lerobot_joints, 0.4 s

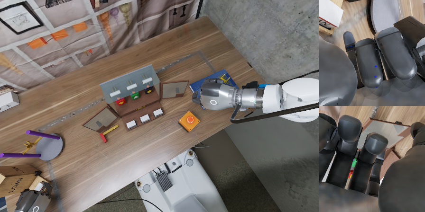R joints -59 -69 18 -130 -66 58 24, 482 -262 253, 65 -36 -67, -48 -88 -1, 42, tips -53 -133 240, -50 -187 240, -11 -127 172, 11 -127 167, 23 -134 139. L joints 77 68 -10 -82 116 -25 42, 472 540 55, 67 48 -57, 57 -82 -1, 51, tips -78 135 221, -77 198 222, -32 148 128, -13 151 125, 2 166 111. Camera 351 12 776, 29 -16 -94, -47 -88 0
{"right_j1.pos": -59.1, "right_j2.pos": -69.0, "right_j3.pos": 17.9, "right_j4.pos": -130.0, "right_j5.pos": -66.2, "right_j6.pos": 58.0, "right_j7.pos": 24.0, "right_grip.pos": 44, "right_thumb_x.pos": -52.7, "right_thumb_y.pos": -133.1, "right_thumb_z.pos": 240.2, "right_index_x.pos": -50.4, "right_index_y.pos": -187.1, "right_index_z.pos": 240.2, "right_middle_x.pos": -10.8, "right_middle_y.pos": -127.3, "right_middle_z.pos": 172.5, "right_ring_x.pos": 10.7, "right_ring_y.pos": -126.8, "right_ring_z.pos": 166.8, "right_little_x.pos": 22.9, "right_little_y.pos": -134.0, "right_little_z.pos": 139.4, "left_j1.pos": 76.7, "left_j2.pos": 67.8, "left_j3.pos": -10.4, "left_j4.pos": -81.7, "left_j5.pos": 116.0, "left_j6.pos": -25.4, "left_j7.pos": 42.0, "left_grip.pos": 54, "left_thumb_x.pos": -77.7, "left_thumb_y.pos": 134.7, "left_thumb_z.pos": 220.7, "left_index_x.pos": -77.3, "left_index_y.pos": 198.0, "left_index_z.pos": 221.7, "left_middle_x.pos": -32.2, "left_middle_y.pos": 148.3, "left_middle_z.pos": 127.6, "left_ring_x.pos": -12.9, "left_ring_y.pos": 150.6, "left_ring_z.pos": 125.2, "left_little_x.pos": 1.7, "left_little_y.pos": 166.1, "left_little_z.pos": 111.4}

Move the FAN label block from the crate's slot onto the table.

{"right_j1.pos": -59.1, "right_j2.pos": -69.0, "right_j3.pos": 17.9, "right_j4.pos": -130.0, "right_j5.pos": -66.2, "right_j6.pos": 58.0, "right_j7.pos": 24.0, "right_grip.pos": 46, "right_thumb_x.pos": -52.6, "right_thumb_y.pos": -133.4, "right_thumb_z.pos": 240.2, "right_index_x.pos": -50.1, "right_index_y.pos": -186.4, "right_index_z.pos": 240.1, "right_middle_x.pos": -10.8, "right_middle_y.pos": -127.3, "right_middle_z.pos": 172.5, "right_ring_x.pos": 10.7, "right_ring_y.pos": -126.8, "right_ring_z.pos": 166.8, "right_little_x.pos": 22.9, "right_little_y.pos": -134.0, "right_little_z.pos": 139.4, "left_j1.pos": 67.9, "left_j2.pos": 66.3, "left_j3.pos": -2.8, "left_j4.pos": -75.7, "left_j5.pos": 118.9, "left_j6.pos": -24.3, "left_j7.pos": 44.9, "left_grip.pos": 57, "left_thumb_x.pos": -77.6, "left_thumb_y.pos": 135.0, "left_thumb_z.pos": 220.7, "left_index_x.pos": -77.2, "left_index_y.pos": 197.6, "left_index_z.pos": 221.7, "left_middle_x.pos": -32.2, "left_middle_y.pos": 148.3, "left_middle_z.pos": 127.6, "left_ring_x.pos": -12.9, "left_ring_y.pos": 150.6, "left_ring_z.pos": 125.2, "left_little_x.pos": 1.7, "left_little_y.pos": 166.0, "left_little_z.pos": 111.4}
